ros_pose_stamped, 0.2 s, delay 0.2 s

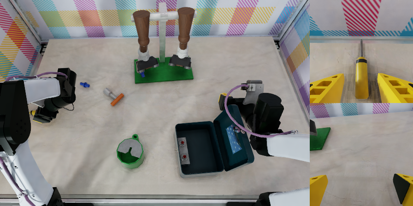R 384 -292 67, 90 7 -43, 4 -100 -7, 94. L 351 461 27, -1 83 -55, 100 2 0, 47. Camera 1 -3 701, 49 2 -87, 0 -100 -2
right_pose: {position: {x: 0.3837, y: -0.2917, z: 0.0672}, orientation: {x: -0.846, y: 0.001, z: -0.532, w: 0.043}}
right_gripper: {position: 0.0941}
left_pose: {position: {x: 0.3511, y: 0.4611, z: 0.0265}, orientation: {x: -0.617, y: -0.629, z: -0.333, w: 0.338}}
left_gripper: {position: 0.0470}

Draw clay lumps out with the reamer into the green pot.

right_pose: {position: {x: 0.3837, y: -0.2917, z: 0.0673}, orientation: {x: -0.845, y: 0.001, z: -0.532, w: 0.043}}
right_gripper: {position: 0.0942}
left_pose: {position: {x: 0.3507, y: 0.4676, z: 0.0112}, orientation: {x: -0.618, y: -0.625, z: -0.327, w: 0.347}}
left_gripper: {position: 0.0428}
